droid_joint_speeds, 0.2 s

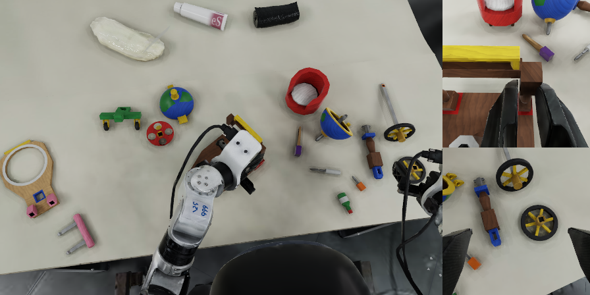R joints 7 -53 -46 -26 101 71 -44, 230 -343 109, 69 -26 -68, -37 -93 -1, 82. L joints -41 7 -18 -19 8 65 -37, 314 -54 85, 50 -72 -48, -83 -57 0, 14. Camera 94 49 686, 37 -5 -93, -13 -99 0

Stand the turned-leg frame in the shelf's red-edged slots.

[0.05, 0.46, 0.23, 0.01, -2.00, -0.39, 1.90, 0.39, 0.01, -0.01, 0.00, -0.02, 0.01, -0.07, 0.02, 1.00]
